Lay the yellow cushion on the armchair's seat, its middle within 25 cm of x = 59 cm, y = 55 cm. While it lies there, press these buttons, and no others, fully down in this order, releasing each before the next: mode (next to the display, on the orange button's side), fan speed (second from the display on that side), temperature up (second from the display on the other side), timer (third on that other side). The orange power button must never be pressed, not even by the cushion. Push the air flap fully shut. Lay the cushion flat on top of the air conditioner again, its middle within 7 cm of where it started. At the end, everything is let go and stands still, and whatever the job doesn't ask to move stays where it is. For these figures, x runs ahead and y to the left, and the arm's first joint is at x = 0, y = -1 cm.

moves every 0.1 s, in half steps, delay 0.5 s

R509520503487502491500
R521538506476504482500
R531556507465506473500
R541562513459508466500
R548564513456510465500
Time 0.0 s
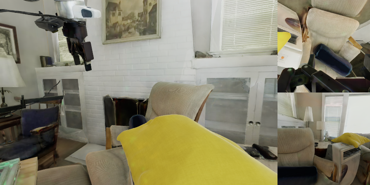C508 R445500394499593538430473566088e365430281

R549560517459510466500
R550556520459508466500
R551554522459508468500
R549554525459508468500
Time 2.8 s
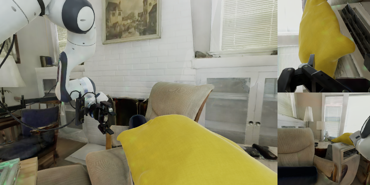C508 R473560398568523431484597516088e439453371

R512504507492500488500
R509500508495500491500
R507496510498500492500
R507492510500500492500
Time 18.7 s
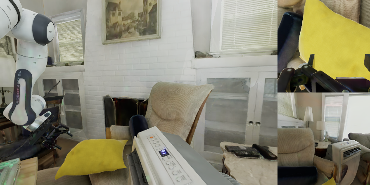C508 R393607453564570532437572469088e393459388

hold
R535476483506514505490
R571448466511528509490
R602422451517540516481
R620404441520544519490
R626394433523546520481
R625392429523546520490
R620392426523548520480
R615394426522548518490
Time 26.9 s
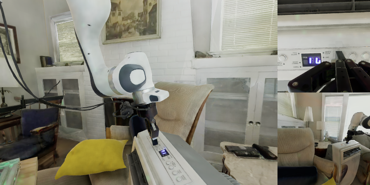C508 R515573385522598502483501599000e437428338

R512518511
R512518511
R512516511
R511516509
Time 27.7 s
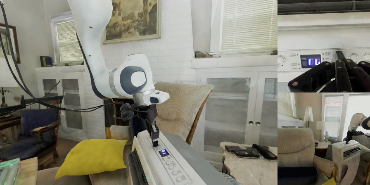C508 R516575386522598502483501599000e438429339

R507512508
R506510507
R504510505
R503510503
R502510501
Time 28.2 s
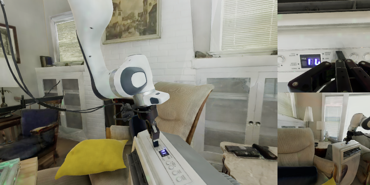C508 R516575386523597503484501599000e439429340

R502510501
R502510501
R502510501
R502510501
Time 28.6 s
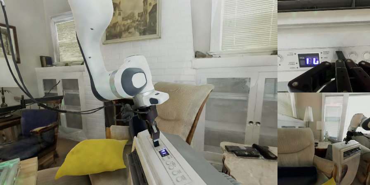C508 R517575387524597503484501599000e439430340

R502510501
R502510501
R502510501
R498492501
R494472500
R491472517
R488474529
R484476536
R483480532
R487490519
R491498505
R494502495
R496504493
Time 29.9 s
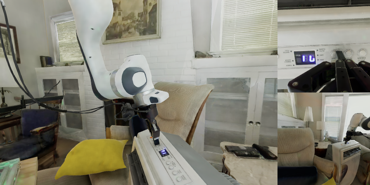C508 R517574389525597504484500599000e439430341

R498504492
R498502494
R498502494
R498502494
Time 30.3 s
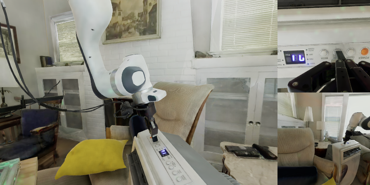C508 R516574393526597505483499599000e438430342

R500504494
R500506494
R500506494
R500508494
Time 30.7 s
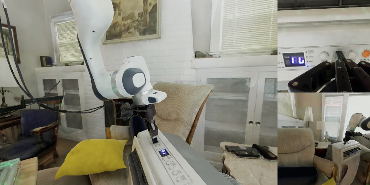C508 R516575393525597505484499599000e439431343

R500510494
R500510494
R500510494
R500510494
R500510494
R500510494
R500510494
R500510494
R500510494
R500510494
R500510494
R500510494
R500510494
R500510494
R498498494
R496486493
R491474492
R489462493
R493462462
R496464430
R496468418
R494470397
R491470392
R486470406
R487470408
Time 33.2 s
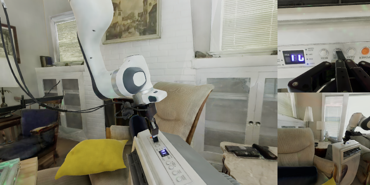C508 R517574393526596505484499599000e439430342

R487472408
R486472419
R486472412
R487472414
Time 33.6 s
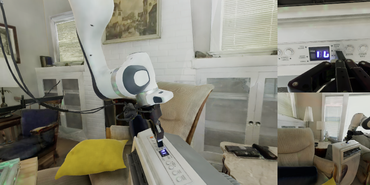C508 R520573380525597502486501599000e439429337

R486472419
R483474443
R482484455
R483492465
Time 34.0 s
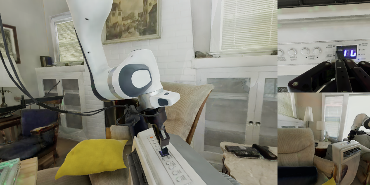C508 R522572368525597502486501599000e439427332

R484496469
R487504477
R489508484
R489510493
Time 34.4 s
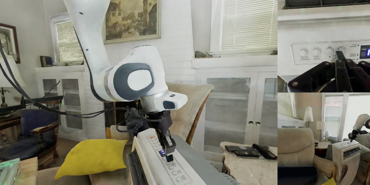C508 R524572357525597502486501599000e439426327

R490508495
R494506493
R496502493
R498500492
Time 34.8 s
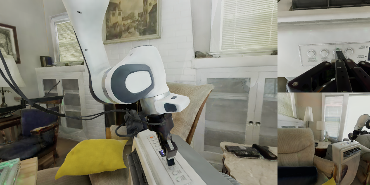C508 R524573353525597502486501599000e439426326

R498500492
R498502492
R498504492
R498506492
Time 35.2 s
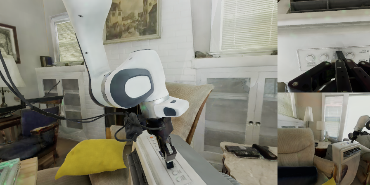C508 R523575354524597503486500599000e441427326

R500508492
R500510492
R500510492
R500510492
R498510492
R498510492
R498510492
R498510492
R498510492
R498510492
R498510492
R498510492
R498510492
R498510492
R498510492
R493490492
R489472491
R492472473
R496472459
R495474449
R492476452
R489486470
R487492485
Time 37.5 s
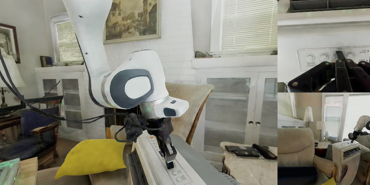C508 R523575354525597503485500599000e441428326

R484494494
R484496496
R486500496
R487500498
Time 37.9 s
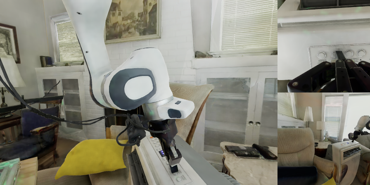C508 R525575348525597503486501599000e441427324

R489502497
R489502497
R489504497
R491506497
R491508497
R491510497
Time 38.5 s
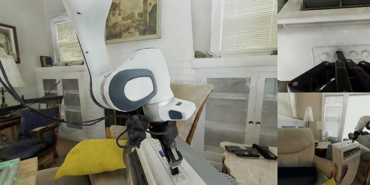C508 R525575347525597503486501599000e441427323

R491512498
R491512498
R491512498
R491512498
R491512498
R491512498
R491512498
R491512498
R491512498
R491512498
R491512498
R491512498
R491512498
R491512498
R484480496
R477448494
R456448501489490497500
R453452497486490496500
R432462502475488493500
R435470501478492496500
R424472504470492492500
R418472506465490488500
R411470508457486482500
R407468511454486480500
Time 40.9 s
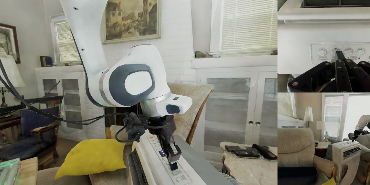C508 R524572349528596501481504598000e439426324

R412468514454486478500
R416468511455484476500
R421474509455482476500
R423480508455482476500
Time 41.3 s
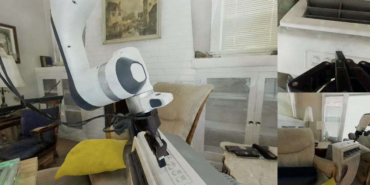C508 R515572351532594489474519595000e433424330

R431488506453482476500
R435496507453482475500
R445512506453482475500
R452526506451480475500
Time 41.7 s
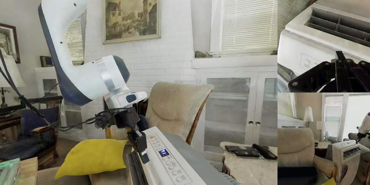C508 R503572356543586472469543585000e426422335

R460542506451480477500
R472550511449480478500
R481560514449482476500
R484566515449482476500
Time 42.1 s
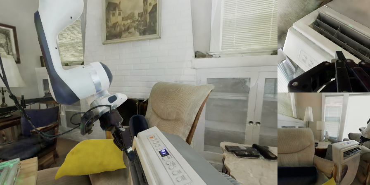C508 R493572359555573460467564570000e422423342

R484572515451484477500
R481576514454486478500
R483580512459490481500
R484582511466494483500
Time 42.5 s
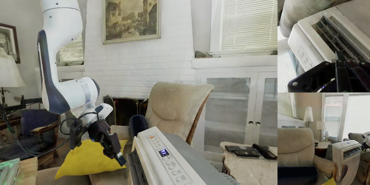C508 R486579361567556452468581550000e422431357

R490586509476498489500
R496586507483502491500
R508570506489506493500
R519552507493508496500
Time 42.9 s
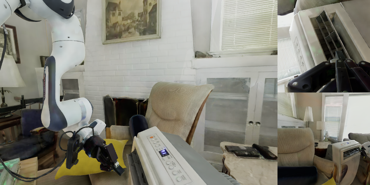C508 R484590365578538450473592527000e422447376

R531524507494508495500
R542502508495508497500
R545480505494508500500
R543468504494508502500
